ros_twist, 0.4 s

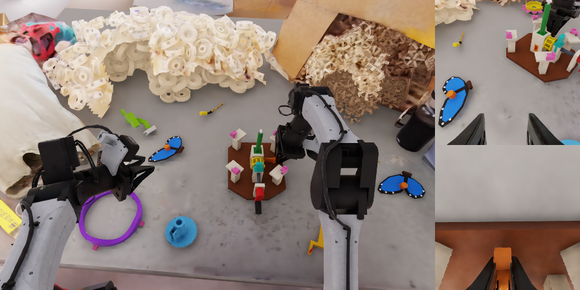R 472 -127 40, -4 23 -97, -99 -13 1, 11. L 297 207 192, 70 -57 -42, -63 -77 0, 34. Camera -66 -12 752, 62 8 -78, 13 -99 0

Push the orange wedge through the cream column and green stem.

right_twist: {linear: {x: -0.006, y: 0.038, z: 0.005}, angular: {x: 0.00, y: 0.01, z: 0.03}}
right_gripper: {position: 0.005}
left_twist: {linear: {x: 0.000, y: 0.000, z: 0.000}, angular: {x: 0.00, y: 0.00, z: 0.00}}
left_gripper: {position: 0.034}
